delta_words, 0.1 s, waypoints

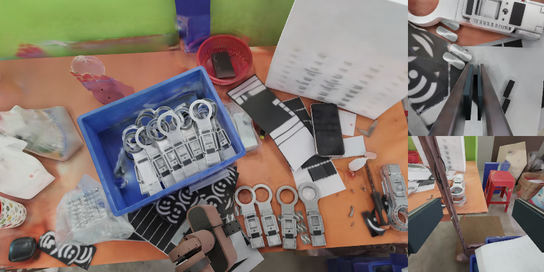R 568 722 -105, 1 36 93, 100 -2 -1, 78. L 54 835 23, 31 94 14, 42 -1 -91, 4. Camera 848, 0 95 32, 100 0 0

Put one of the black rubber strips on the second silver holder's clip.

R up 2 near 1 L right 3 up 12 away 1 tipaway 0 close 4
